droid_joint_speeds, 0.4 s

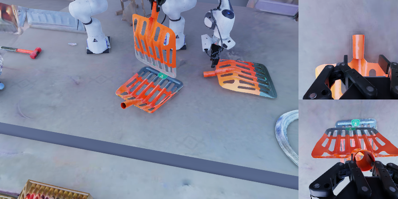R joints 23 1 25 -84 0 85 90, 369 99 506, -1 0 -100, 68 73 -1, 29. L joints 25 -7 1 -153 1 146 -56, 373 485 124, 0 0 -100, -98 18 0, 66. Camera 1358 -15 1011, -63 5 -78, 8 100 0

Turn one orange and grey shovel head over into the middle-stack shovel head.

[0.11, 0.14, 0.08, 0.00, -0.05, 0.13, 0.07, 1.00, 0.00, 0.00, 0.00, 0.00, 0.00, 0.00, 0.00, 0.25]
